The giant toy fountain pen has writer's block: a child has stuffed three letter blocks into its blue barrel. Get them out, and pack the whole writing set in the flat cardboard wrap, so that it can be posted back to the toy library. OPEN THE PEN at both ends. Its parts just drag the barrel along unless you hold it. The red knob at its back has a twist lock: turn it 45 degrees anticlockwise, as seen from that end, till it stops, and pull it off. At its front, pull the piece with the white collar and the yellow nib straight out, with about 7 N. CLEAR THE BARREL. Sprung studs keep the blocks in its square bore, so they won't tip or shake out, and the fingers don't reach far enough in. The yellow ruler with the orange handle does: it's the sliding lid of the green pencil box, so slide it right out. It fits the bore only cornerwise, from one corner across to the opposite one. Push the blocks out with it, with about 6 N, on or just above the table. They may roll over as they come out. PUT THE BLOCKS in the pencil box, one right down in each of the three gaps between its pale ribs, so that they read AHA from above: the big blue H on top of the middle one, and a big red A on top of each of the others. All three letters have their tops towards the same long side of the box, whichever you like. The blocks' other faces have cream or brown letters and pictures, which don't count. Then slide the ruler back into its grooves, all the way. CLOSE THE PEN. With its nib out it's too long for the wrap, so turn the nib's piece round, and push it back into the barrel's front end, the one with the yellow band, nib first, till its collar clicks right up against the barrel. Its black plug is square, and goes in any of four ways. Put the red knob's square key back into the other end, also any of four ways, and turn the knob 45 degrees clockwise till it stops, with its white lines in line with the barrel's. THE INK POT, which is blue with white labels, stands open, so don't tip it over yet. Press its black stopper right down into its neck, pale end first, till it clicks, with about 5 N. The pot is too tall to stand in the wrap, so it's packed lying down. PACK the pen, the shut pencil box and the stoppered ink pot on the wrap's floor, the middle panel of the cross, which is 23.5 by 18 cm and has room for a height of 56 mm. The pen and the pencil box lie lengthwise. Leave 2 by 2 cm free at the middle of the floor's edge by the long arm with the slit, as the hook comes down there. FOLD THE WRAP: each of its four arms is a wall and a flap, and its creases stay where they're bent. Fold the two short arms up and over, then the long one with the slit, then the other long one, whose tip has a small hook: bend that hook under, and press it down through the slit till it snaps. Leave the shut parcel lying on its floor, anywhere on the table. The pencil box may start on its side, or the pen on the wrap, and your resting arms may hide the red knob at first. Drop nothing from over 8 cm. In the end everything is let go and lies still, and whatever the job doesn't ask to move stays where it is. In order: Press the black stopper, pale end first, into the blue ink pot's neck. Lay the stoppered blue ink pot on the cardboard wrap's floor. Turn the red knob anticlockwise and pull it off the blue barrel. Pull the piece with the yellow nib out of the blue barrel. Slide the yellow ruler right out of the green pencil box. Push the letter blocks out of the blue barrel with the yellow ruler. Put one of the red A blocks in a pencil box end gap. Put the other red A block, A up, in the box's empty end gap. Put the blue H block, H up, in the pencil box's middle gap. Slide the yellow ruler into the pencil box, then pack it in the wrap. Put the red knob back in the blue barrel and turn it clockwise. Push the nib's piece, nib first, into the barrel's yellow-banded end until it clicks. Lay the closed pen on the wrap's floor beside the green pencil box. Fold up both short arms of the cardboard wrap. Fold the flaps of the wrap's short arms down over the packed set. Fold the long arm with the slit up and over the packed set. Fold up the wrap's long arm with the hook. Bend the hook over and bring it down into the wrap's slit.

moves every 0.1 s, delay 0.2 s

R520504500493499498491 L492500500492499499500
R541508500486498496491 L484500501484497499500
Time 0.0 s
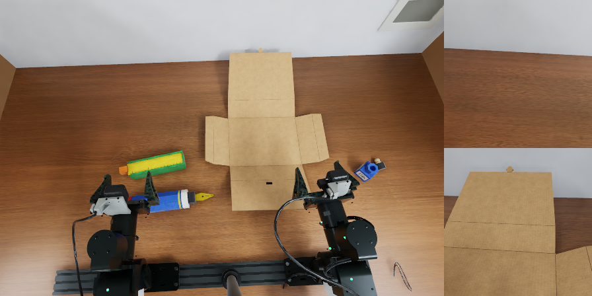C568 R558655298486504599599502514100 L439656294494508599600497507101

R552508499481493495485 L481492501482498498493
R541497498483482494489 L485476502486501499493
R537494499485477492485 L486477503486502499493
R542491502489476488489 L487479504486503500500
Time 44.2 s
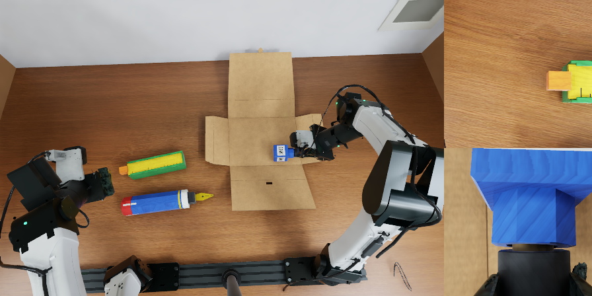C568 R559691319447585497501504600025 L414660293487582555597500523082

R499486506505498502490
R498486506505499503490
R497486507505499503490
R497485506505499503490
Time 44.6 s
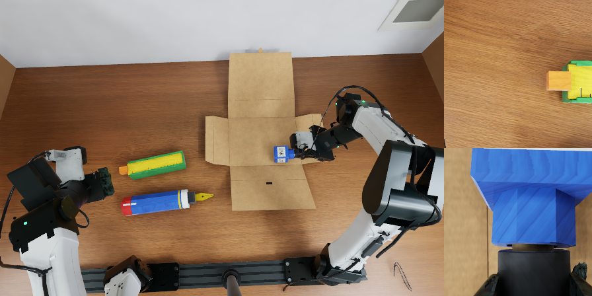C568 R560691319448586497500503600025 L414660293487582555597500523082

R497485506504499504490
R496485506504499504490
R496485507505500504490
R496485507505500504490
R496485507504500504490
R496485506504500504490
R496485507504500504490
R496485507504500504490
R496481509506500505490
R495477511507500506490
R495477511507500506490
R494477511507499506490
R494477511507499506490
R494477511507500505490
R494480510506500505490
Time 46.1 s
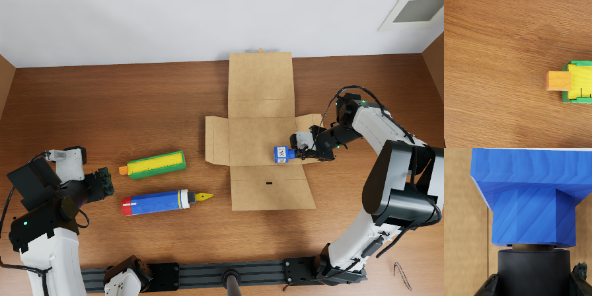C568 R560691319449586497499503600025 L414660293487582555597500523082

R495483508505500504490
R496486507504500504490
R496486507504500504490
R496485507504500504490
R496485507504500504490
R497485507504500504490
R497485507504500504490
R496485507504500504490
R496485507504500504490
R496485507504500504490
R496485507504500504490
R496485507504500504490
R496486507504500504490
R496487507505500503490
R497490505504500502490
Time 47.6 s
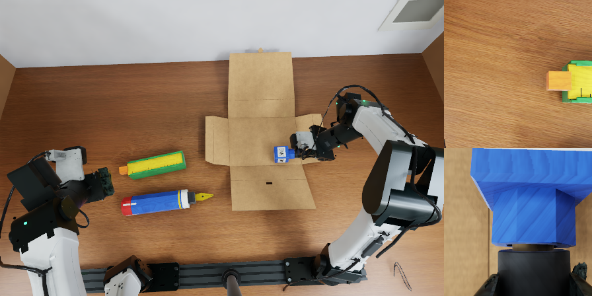C568 R559690319448585497498502600025 L414660293487582555597500523082

R498491504503500502490
R498491504503500502490
R498491504503500502490
R498491504503500502490
R498491504503500501490
R499492503503500501490
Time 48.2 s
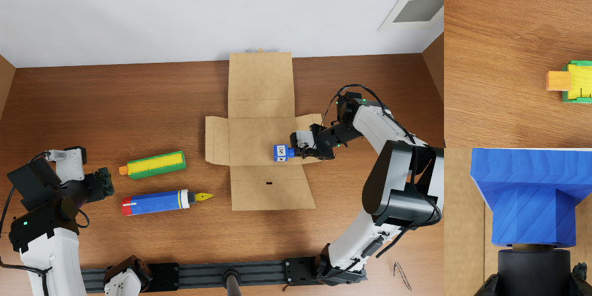C568 R559690320447585498498502600025 L414660293487582555597500523082

R499492503
R499492503
R499493503
R499493503
R499493503
R499493503
R499493503
R499493503
R499495502
R500498501
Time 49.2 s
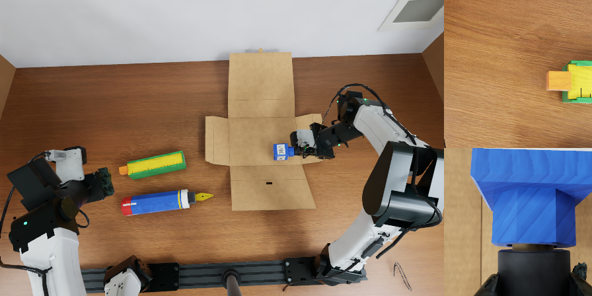C568 R559688320446584499498500600025 L414660293487582555597500523082

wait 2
R501506500
R503512501
R503512499
R502516497
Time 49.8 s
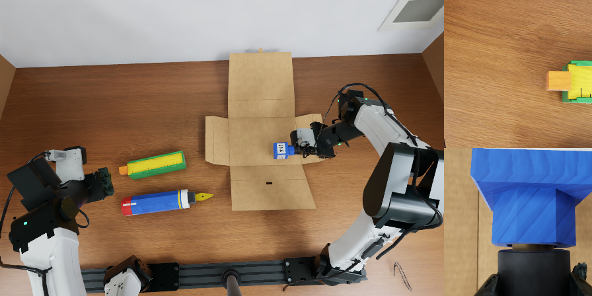C568 R559688321446584501498498600025 L414660293487582555597500523082

R502519496
R501520494496501501490
R501522491495501501490
R500525489494501501490
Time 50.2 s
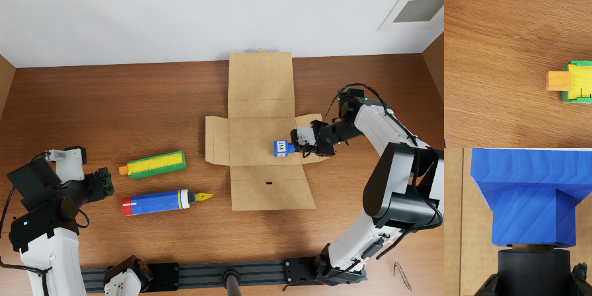C568 R559688323447585504497494600025 L414660293487582555597500523082

R500525487493501501490
R500526487492501501490
R500528487492501501490
R499526487492501502490
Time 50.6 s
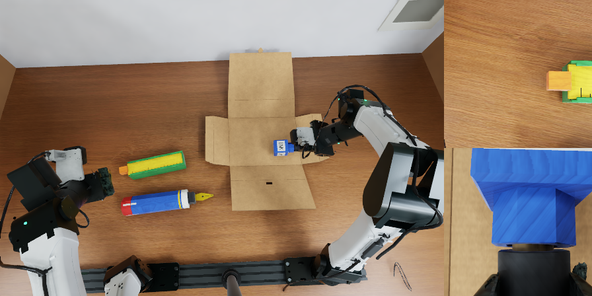C568 R559689324447585505497492600025 L414660293487582555597500523082

R498523485491501502490
R498521486492501501490
R498520486492501501490
R498520486492501501490
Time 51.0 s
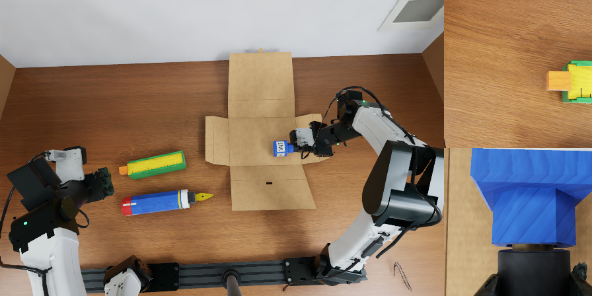C568 R559691324447585505497493600025 L414660293487582555597500523082

R498520487492501501490
R498520487492501501490
R498520487492501501490
R498520487492501501490
R498520487492501501490
R499516489493501501490
R500509494496501500490
R500504497
R500503498
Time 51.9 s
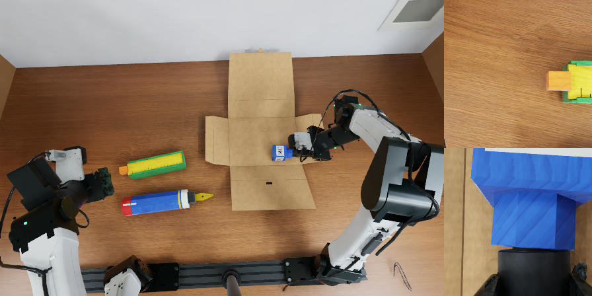C568 R559695321446584500497498600025 L414660293487582555597500523082

R500503497
R501503497
R501503497
R500502498
R500502498
R501502498
R501503498
R501503498
R501502498
R500502498499500500521
R500502498499500500521
R500502498499500500514
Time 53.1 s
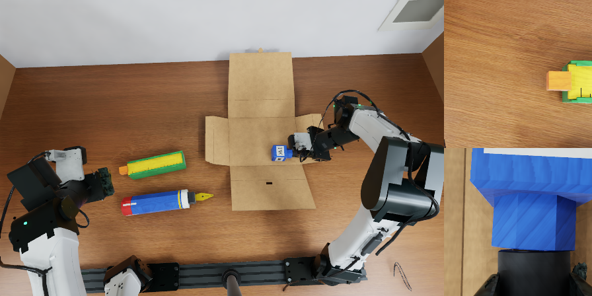C568 R559695321446584500498498600032 L414660293487582555597500523082

R501503498
R501502498
R501503498
R501479504502500499500
R501455511506500499500
R499437513508500498500
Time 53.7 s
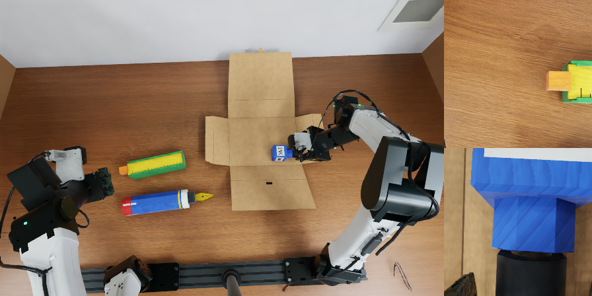C568 R558695320445584499498499600045 L414660293487582555597500523082

R498424516512499498500
R485442505509499499505
R472467495507499501505
R462484485502499502500
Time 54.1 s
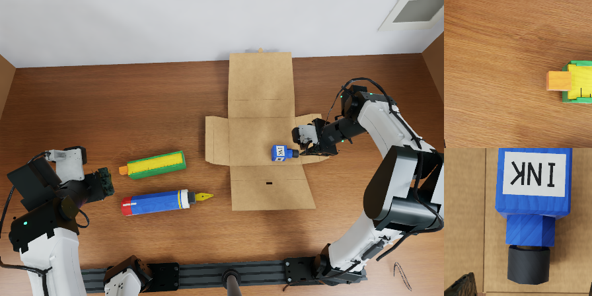C568 R558678321446584502497496600048 L414660293487582555597500523082

R471491484
R471491485500501503505
R468490486501501503505
R461489481501500504500
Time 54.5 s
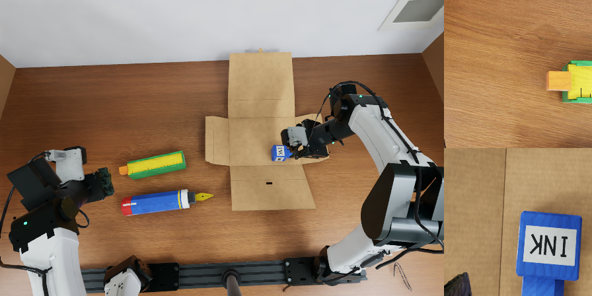C568 R547677317444583500495496600052 L414660293487582555597500523082

R470489486501500503500
R471489486500501503505
R467491486501501504505
R460490481501501504500
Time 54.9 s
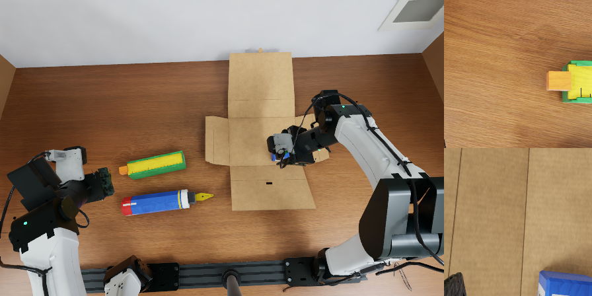C568 R537676312441581499492496600056 L414660293487582555597500523082

R470489485500502503500
R471489485499502503505
R468491485499502504505
R461491480499501504500
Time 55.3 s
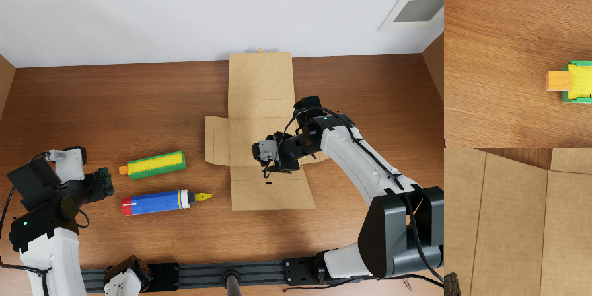C568 R526676307439579498491495599061 L414660293487582555597500523082

R471490483499501504500
R472490484499502503506
R469492484499502503506
R462492480499501503500
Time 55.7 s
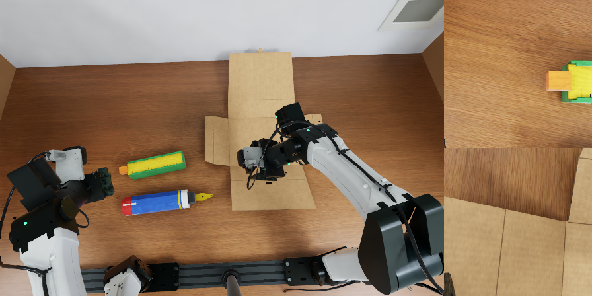C568 R515676302436577497489495599066 L414660293487582555597500523082

R474492485499502502500
R475492486499503502505
R471491486500503503505
R464491481499502503500
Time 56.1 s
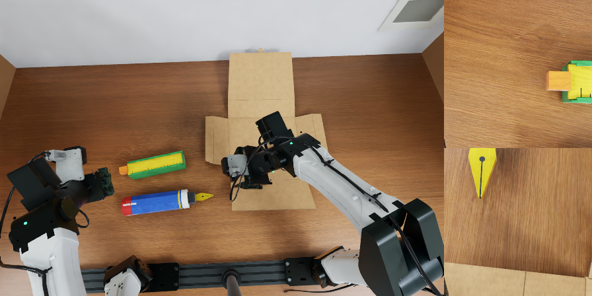C568 R504675297433574495487495599071 L414660293487582555597500523082

R475492485499503501500
R476496487498504500505
R473500488499503500505
R466503484498502501500
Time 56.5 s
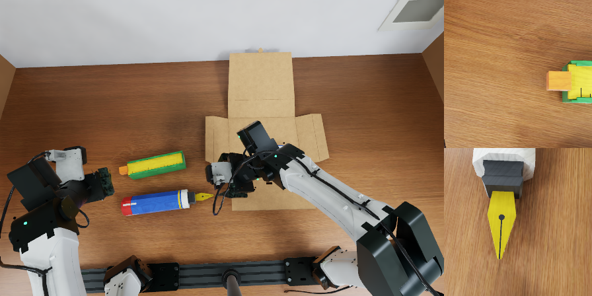C568 R493675291431572493486496599075 L414660293487582555597500523082

R477506488497503499500
R478507492497504498500
R477503497499505499500
R473500498501504500500
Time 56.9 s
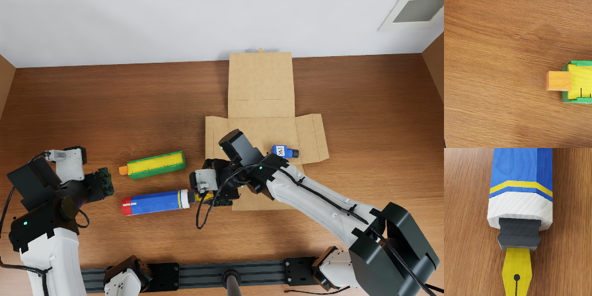C568 R483674287428569491484496599077 L414660293487582555597500523082

R478497501501504500500
R482500505502504500500
R483500508503504500500
R485500509503503500500
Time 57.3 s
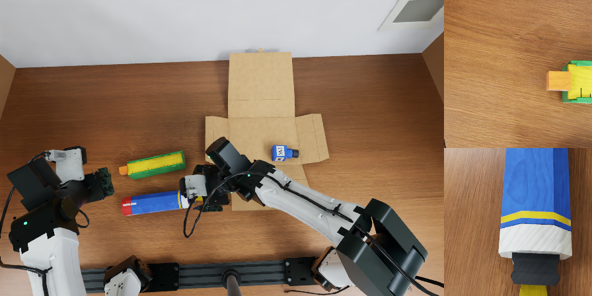C568 R477677283428569490484498599077 L414660293487582555597500523082

R490499507502503500500
R494497508502503500500
R497496506502503500500
R499498505502503499500
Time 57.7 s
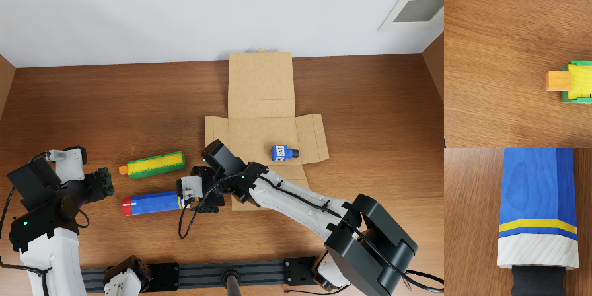C568 R475679283428569490485499599077 L414660293487582555597500523082

R501501504501502499500
R501501504
R501501504
R501501504
R501501503
R501501503
R501501503
R501501503
R500501503
R500500502
hold
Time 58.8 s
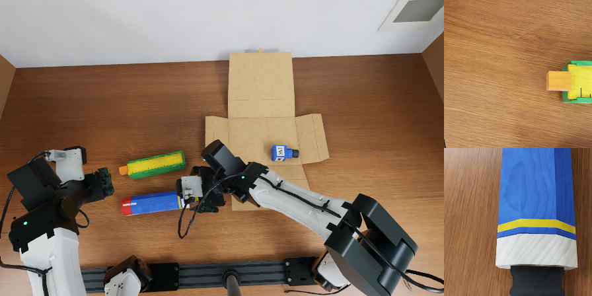C568 R475679284429569490486499599077 L414660293487582555597500523082

hold
hold
R488505504501502500500
R475511506503502501500
R468520503
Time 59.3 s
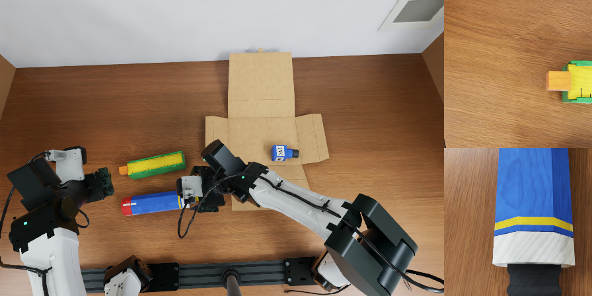C568 R475679285428569492487498599077 L414660293487582555597500523082

R466521501
R474510503
R477505504501502502500
R477503504501502503500
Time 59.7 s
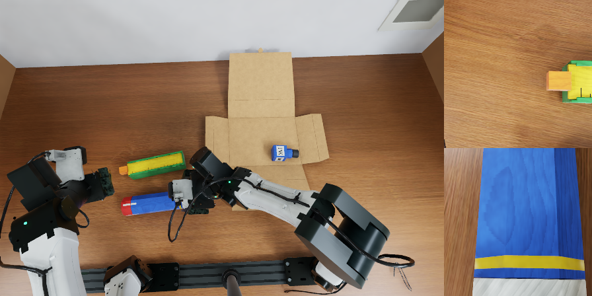C568 R467689284430571492487498599077 L414660293487582555597500523082

R480501503
R482501502
R482499503
R480499503
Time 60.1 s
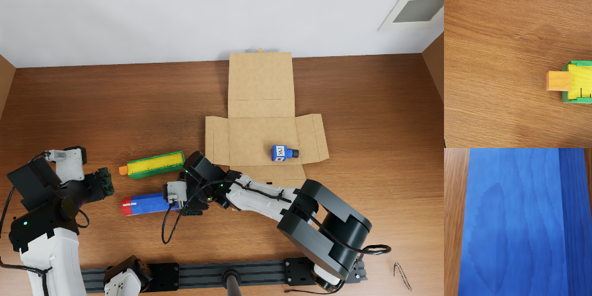C568 R463693284429570493488498599077 L414660293487582555597500523082

R482500502
R484498503
R489497502
R492496501501499501500
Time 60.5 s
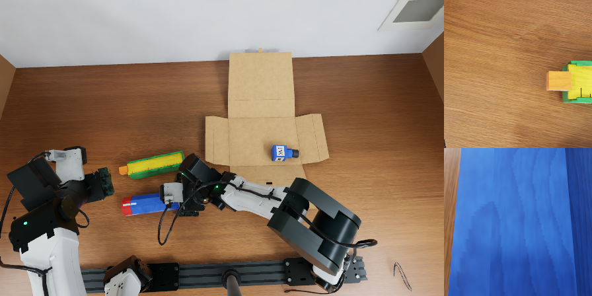C568 R461695283429570493489498599077 L414660293487582555597500523082

R495498498500499500500
R496500497
R496499497
R496499497
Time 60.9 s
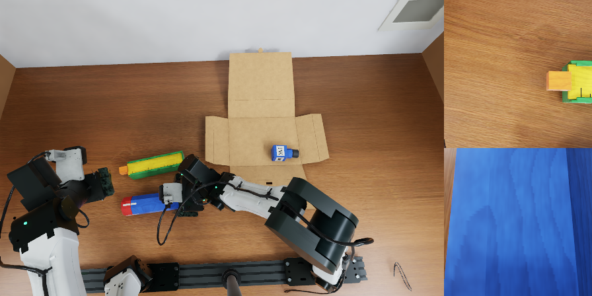C568 R460695283429570493489498599077 L414660293487582555597500523082

R496499498
R496499498
R496499498
R496499498
R496499498
R496499499
R497499500
R497498501
R497497502
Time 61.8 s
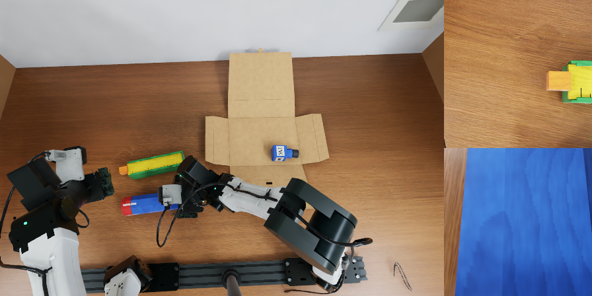C568 R460696282429570492488498599077 L414660293487582555597500523082

R497497502
R497497502
R497497502500500501460
R497497502500500501460
R497497502500500501460
R498497501500500501460
